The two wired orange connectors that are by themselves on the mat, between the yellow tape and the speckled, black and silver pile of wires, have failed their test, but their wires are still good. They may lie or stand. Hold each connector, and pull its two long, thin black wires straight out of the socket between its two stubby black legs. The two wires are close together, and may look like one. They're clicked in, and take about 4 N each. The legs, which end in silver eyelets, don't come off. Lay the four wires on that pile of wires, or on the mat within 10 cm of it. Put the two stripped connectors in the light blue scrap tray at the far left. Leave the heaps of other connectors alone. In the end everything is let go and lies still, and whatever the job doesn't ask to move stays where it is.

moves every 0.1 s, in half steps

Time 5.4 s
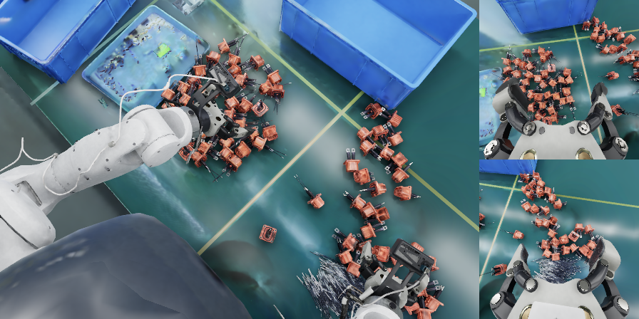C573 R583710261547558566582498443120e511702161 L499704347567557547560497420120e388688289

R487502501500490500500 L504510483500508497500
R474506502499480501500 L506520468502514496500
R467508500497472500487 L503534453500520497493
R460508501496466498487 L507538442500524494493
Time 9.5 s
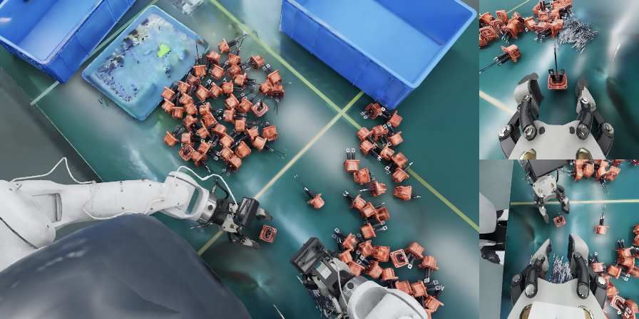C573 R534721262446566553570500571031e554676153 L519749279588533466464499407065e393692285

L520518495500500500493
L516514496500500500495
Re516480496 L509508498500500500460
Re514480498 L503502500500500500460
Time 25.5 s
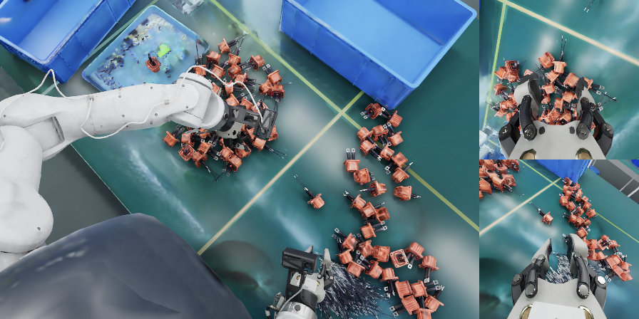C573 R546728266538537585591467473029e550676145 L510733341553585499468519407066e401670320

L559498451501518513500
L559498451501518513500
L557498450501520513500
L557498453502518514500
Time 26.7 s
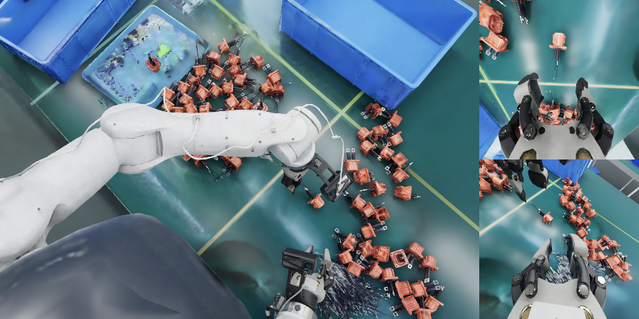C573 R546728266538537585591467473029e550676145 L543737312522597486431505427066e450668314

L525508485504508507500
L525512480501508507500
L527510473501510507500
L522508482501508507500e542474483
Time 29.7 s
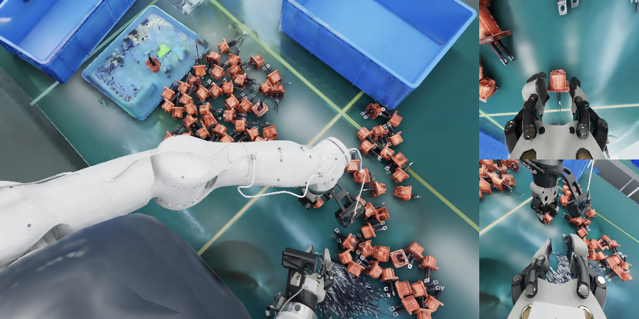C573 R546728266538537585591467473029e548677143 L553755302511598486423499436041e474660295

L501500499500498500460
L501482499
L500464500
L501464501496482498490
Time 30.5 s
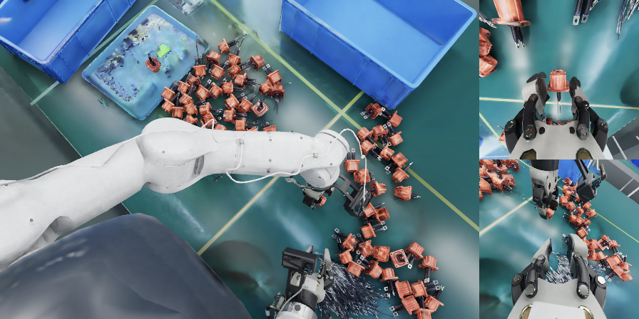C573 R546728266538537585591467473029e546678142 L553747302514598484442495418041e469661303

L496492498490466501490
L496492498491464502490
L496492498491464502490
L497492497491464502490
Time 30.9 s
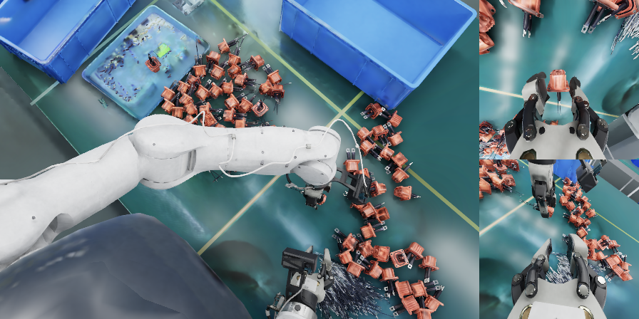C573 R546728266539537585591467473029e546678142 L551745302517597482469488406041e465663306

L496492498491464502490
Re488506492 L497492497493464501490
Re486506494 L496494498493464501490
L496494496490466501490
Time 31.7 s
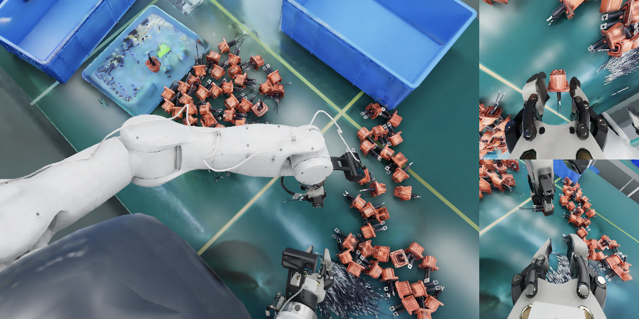C573 R546728266538537585591467473029e544679142 L549743302524596483522478405041e458668308

L496494498491464502490e486506508
L497494497490464501490e484506509
Re489506494 L496496501493466501490
Re489506494 L496496498493466501490
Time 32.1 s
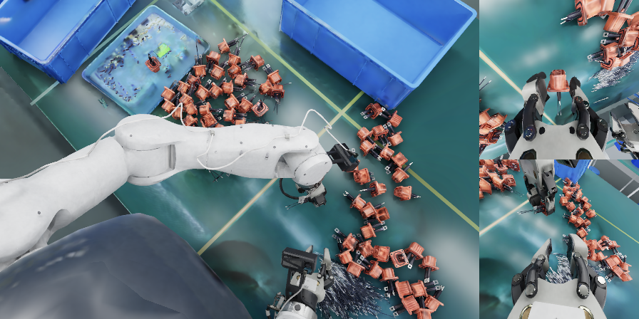C573 R546728267538537585591467473029e543680141 L548742301528595485546473415041e455670309

L497494497493464501490
R494502505 L497494497490464501490
R487502512 L497494497490466501490
R479504519 L496494498491464502490
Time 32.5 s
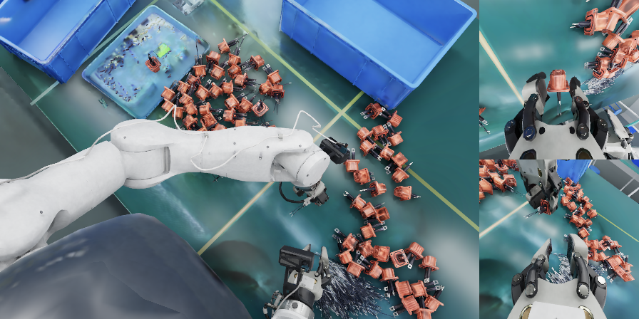C573 R545728268538537585591467473029e542681143 L547741301530595488567470432041e452673308

R478504523 L497494497491464502490
R476506525 L497494497490464501490
R476506525 L497494494492466500490
R485504516e476522509 L499496493494480500490
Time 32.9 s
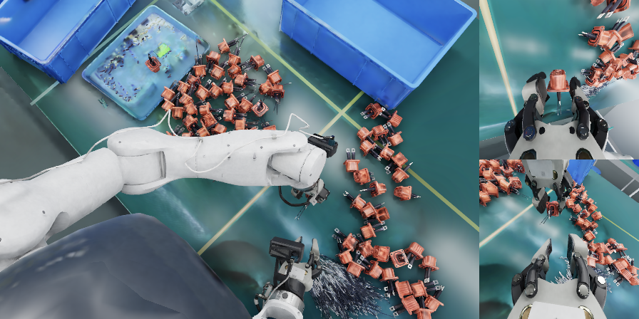C573 R540729273538537585591467473029e540686147 L546740301532594491582468452041e450677305

R488502514e477518505 L500496492494484500490
R490504509 L500496497494482500490e503544438
R488504511 L499498490490482501490
R490504509 L499498487489482500490
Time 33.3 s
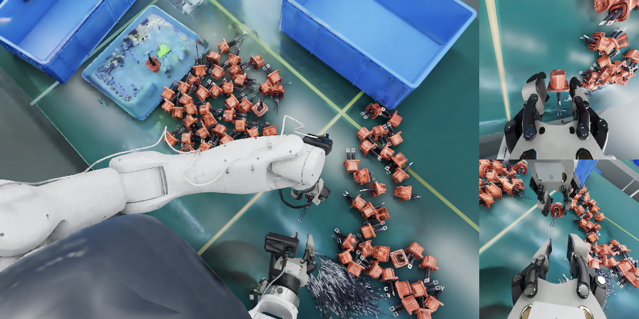C573 R538730275538537585591467473029e537689148 L546740301532594493587467462041e451684295

R491502511 L500498492494484500490
R490502509 L499498490493484501490
R490504509 L500498492492484500490
R494504505499500501500 L502498493493490498490
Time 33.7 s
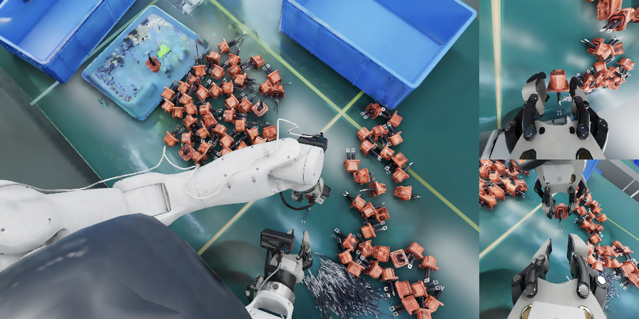C573 R536730277538537585591467473029e536690150 L546739300533594494590467473041e452687286

L500500494
Re489506497
Re486506497
hold
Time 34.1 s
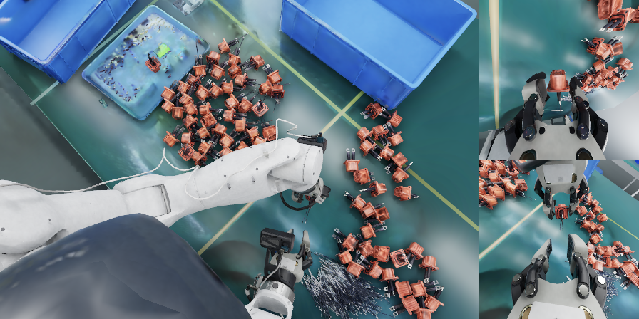C573 R536730277538537585591467473029e535691150 L546739300533594493590466474041e452687285

hold
hold
hold
hold
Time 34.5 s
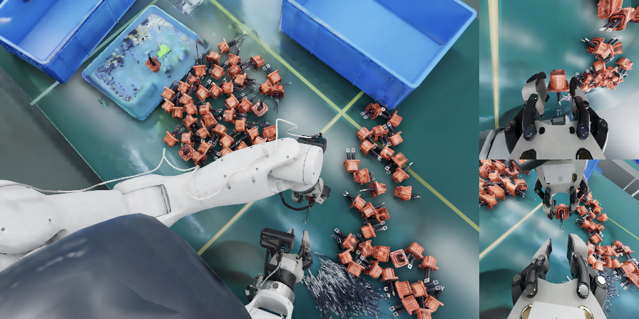C573 R536730277538537584591467473029e534691150 L546739300533594493590466474041e452687285

hold
hold
R505500512
R512502522
R519504532500500497494
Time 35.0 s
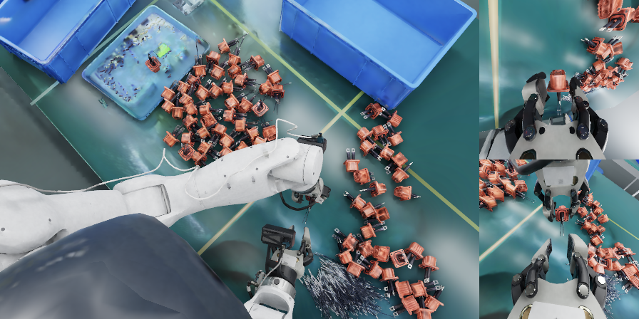C573 R537731280538538585591467474029e534692152 L546739300533594493590466474041e452687285

R521504538500500497494
R521506538500500497493
R521506532
R516508523501502499495
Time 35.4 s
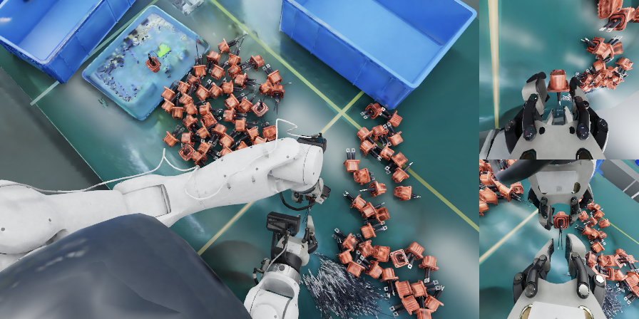C573 R540732286538537585590466474021e534694157 L546739300533594493590466474041e452687285

R512506519
R507504510500500500480
R504500504500500500481
R503498500500500500492
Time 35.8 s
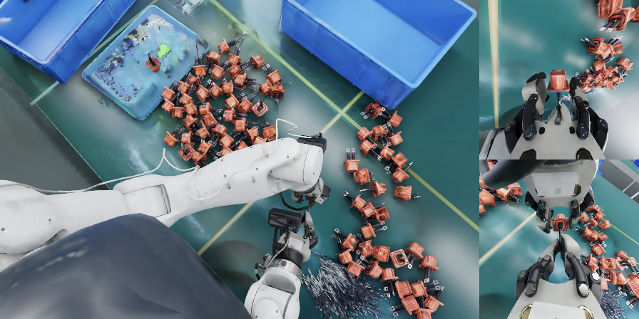C573 R541733288538537585590466474002e534695159 L546739300533594493590466474041e452687285

hold
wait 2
R499498496
R496496490
R491492478
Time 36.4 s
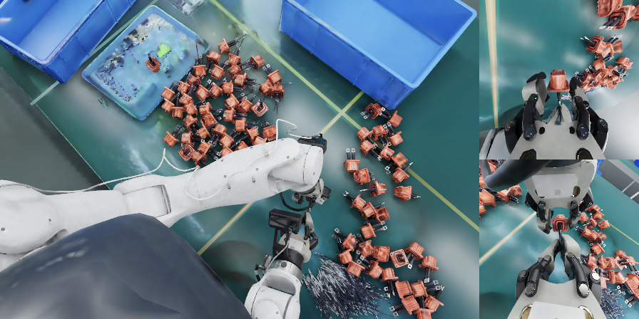C573 R541732287539537585590466473002e534694158 L546739299533594492590466474041e452687285

R486490467
R480488461 L498500507
R480490461
R482494465
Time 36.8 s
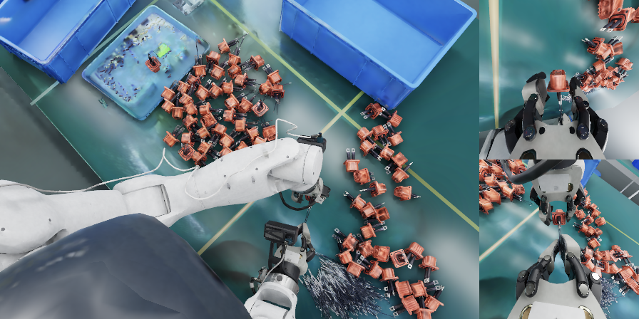C573 R538729280539536585590466473002e535692152 L546739300533594493590466474041e452687285

R486498473
R492500483
R492500486
R491498484
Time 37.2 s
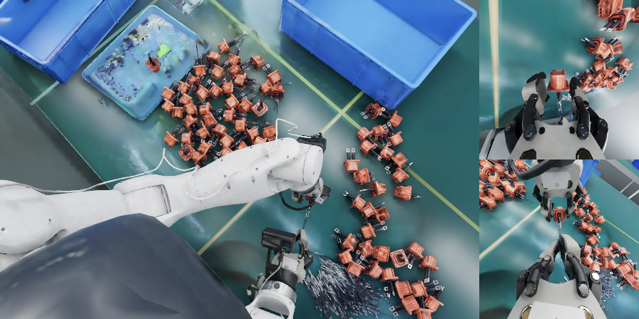C573 R536728277539536585590466473002e535690149 L546739300533594493590466474041e452687285

R491498484
R491500484
R494500484e488498484
R491500484e488498484
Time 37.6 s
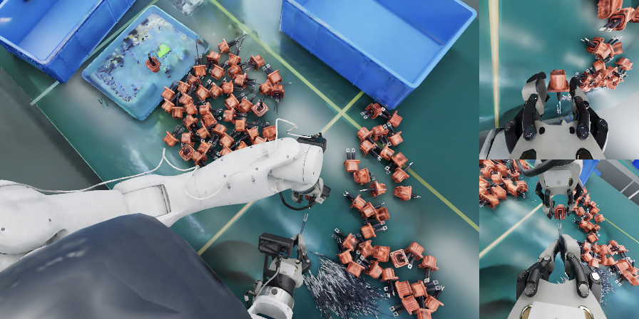C573 R535727274538537585590466474002e534690147 L546739300533594493590466474041e452687285

R496500490
R499500496
hold
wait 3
R508506488500492503499 L484496509501502501490
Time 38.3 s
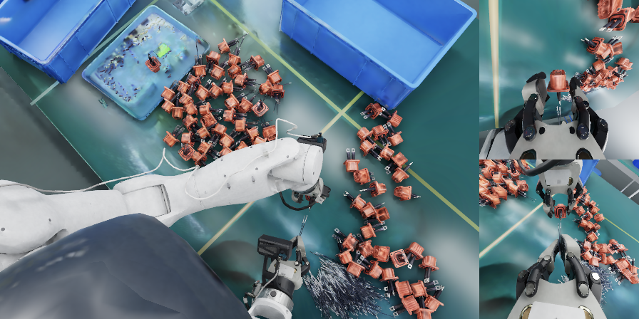C573 R534727273538537585590466474002e534689146 L546739300533594493590466474041e452687285

R515512478498482507499 L469494520503504503490
R528516466497474508499 L455492534504506502490
R534516463497468508499 L448488538504508502490
R540518458497468508499 L443488542507510502490
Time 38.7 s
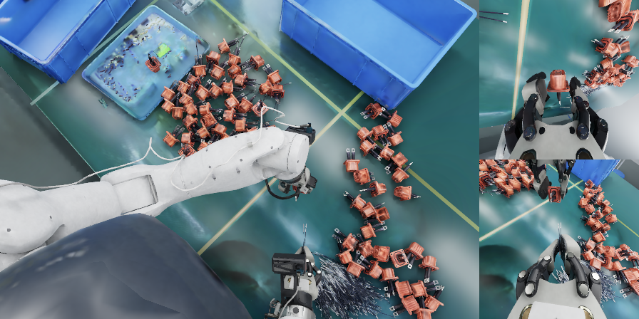C573 R538731266515540590597475495002e543677138 L536736306531595493589468468041e444688292

R541520456497468508499 L445488540507510502490e452500539
R543520458497468508499 L443490539504508502490e448494550
R544520459497470508499 L443490542504510502490
R543518461497470508499 L443490544506510503490
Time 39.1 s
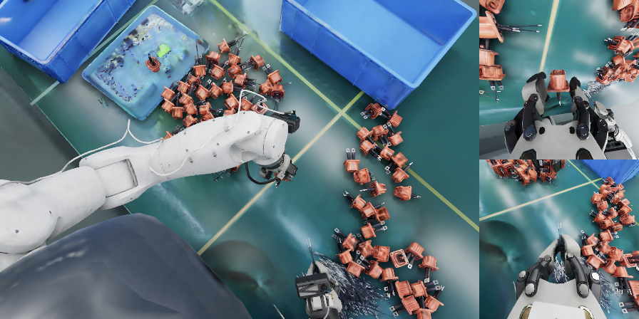C573 R543734258492542590597482517002e549666134 L526734313530595493588470462041e435688300

R543518461498470510499 L444490543506510503490
R545518461498470510499 L444494543508510503490
R545520461495468510499 L443496542507508502490
R545520464495470510499 L442500540504508502490
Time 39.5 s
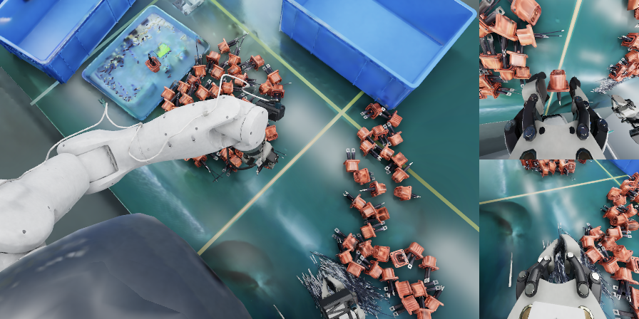C573 R551738248463542583589492544002e553664137 L514733323528596495585473454041e423684308

R542518466498470510499 L442500543504508502490e446476533
R538524468500472511499 L442500543506508503490e445470537
R537526472498476510499 L440500544507510505490
R526530481498484507499 L443500542506510503490
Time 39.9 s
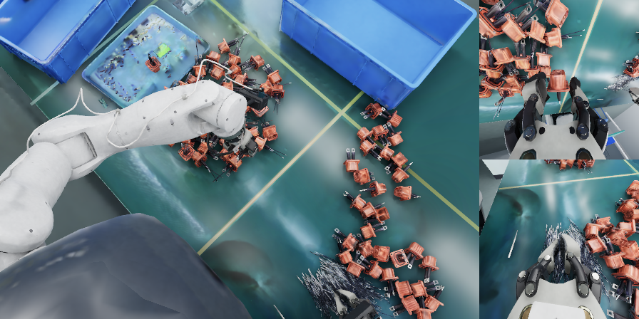C573 R557743240444540572579499562002e555669144 L502733331526597496582476447041e413679314

R520530492500492503499 L442502543504508502490
R509528498 L442500543504508502490e445462526
R503522500e512498519 L442500543506508503490e446454530
R499512501e514490512 L440500547508510503490
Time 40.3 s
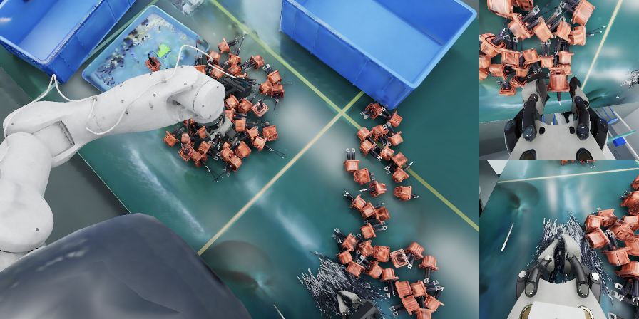C573 R559748239442539571577500563002e556671149 L490733339524597497578479441041e402673318

R500504497 L443502542506510503490
R503500500500500500529 L442502543506508503490
R501500499500502500529 L442500543504506502490e454454515
R500500500500502500520 L442500543504506502490e455448517
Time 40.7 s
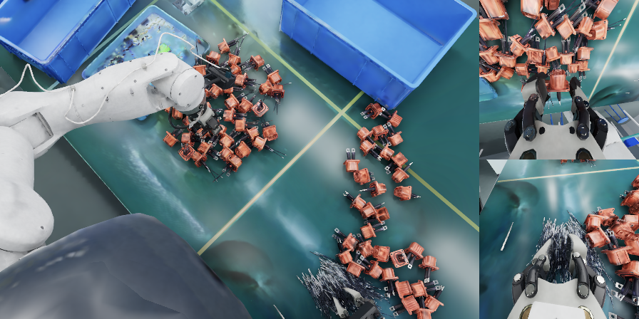C573 R559748239442540571578500563027e557670150 L479732347523597499574481436041e394666320

Re511488506 L437502547507510505490
Re512486508 L442502543506510503490
L442500543506508503490
R503490500 L442500543506506503490
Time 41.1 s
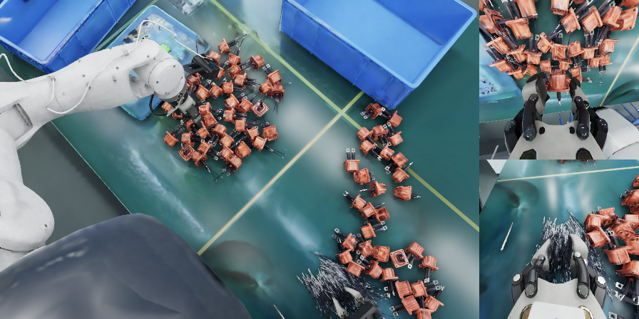C573 R559748239442540571578500563029e559669150 L467733356521598501570486430041e386659321

R502484496 L442500543504508502490
R506476495 L442500543504508502490e472460505
R506472495 L440500544506506503490e473458503
R506470495e514466492 L437502544506508503490
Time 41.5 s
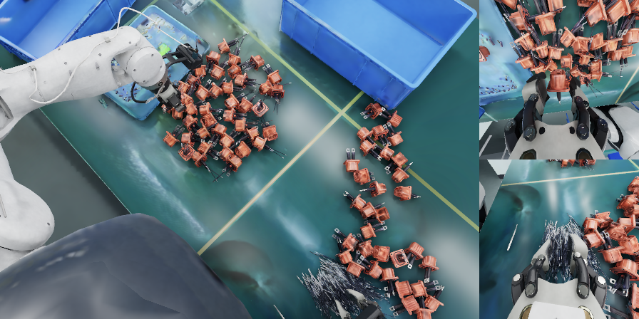C573 R560743238442539571578500563029e559666147 L455732365520598503565489425041e381652321

R506468495e516464494 L440502541506508503490
R505470493 L439504543504508504490
R504470496 L442502543504508502490
R504470496 L443508544504508502490
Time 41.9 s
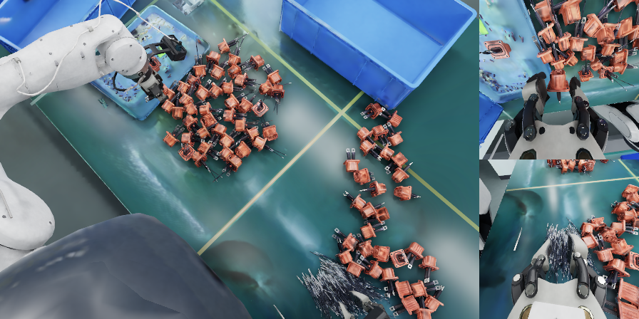C573 R561736238442540571577500563029e561660145 L444733373518598504560492420041e377647321

R504468496 L443516542506508503490
R504468496 L446526539506506503490
R504470496 L445534535503506503490
R506474497 L452546531503506503490
